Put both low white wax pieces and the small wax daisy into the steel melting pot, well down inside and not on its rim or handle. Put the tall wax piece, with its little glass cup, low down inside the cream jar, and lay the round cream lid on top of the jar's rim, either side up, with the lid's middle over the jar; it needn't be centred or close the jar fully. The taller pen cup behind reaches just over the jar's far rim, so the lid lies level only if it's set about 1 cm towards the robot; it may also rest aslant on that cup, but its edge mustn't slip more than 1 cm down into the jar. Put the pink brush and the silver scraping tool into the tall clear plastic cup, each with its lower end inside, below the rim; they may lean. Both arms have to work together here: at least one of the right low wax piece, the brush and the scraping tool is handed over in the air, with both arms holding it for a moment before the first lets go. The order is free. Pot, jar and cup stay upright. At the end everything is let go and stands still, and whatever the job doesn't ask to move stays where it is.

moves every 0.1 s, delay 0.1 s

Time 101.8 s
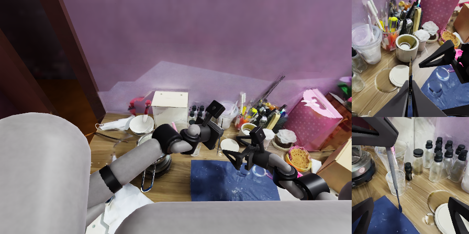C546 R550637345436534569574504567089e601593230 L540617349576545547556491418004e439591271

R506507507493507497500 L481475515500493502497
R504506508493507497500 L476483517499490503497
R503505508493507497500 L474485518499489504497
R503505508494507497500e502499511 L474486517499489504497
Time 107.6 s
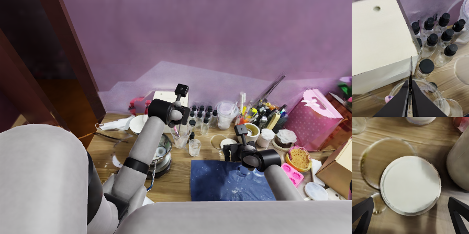C546 R562668360489574566599501516089e575609249 L505631380528570565592500460004e463602273

R498503507 L504506501
R498502508 L504504501
R496500509 L504500501
R495499510 L504498501
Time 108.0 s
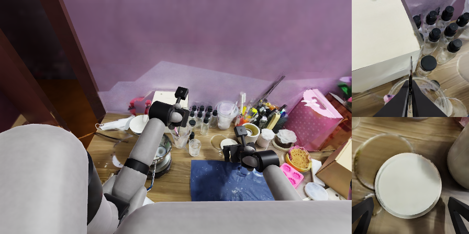C546 R563670362489574566599501515089e574609250 L504634380528571564592500460004e463602273

R495500509 L504497501
R496499509 L504498500
R496499510 L504498500
R496499509 L504497501
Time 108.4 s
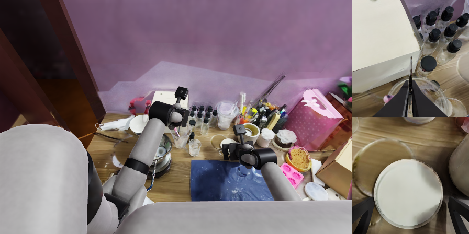C546 R562670364489574566599501515089e574608253 L505634380528571564592500460004e463602273

R495499509 L503498500
R495499509 L501498500
R495499509 L501499500
R496498507
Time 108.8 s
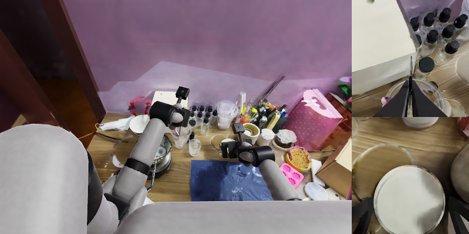C546 R562671367489574566599501515089e573608255 L505634380528571565591500459004e463602273

R497498504
R497499502
R497499502
R497499502
R497499502
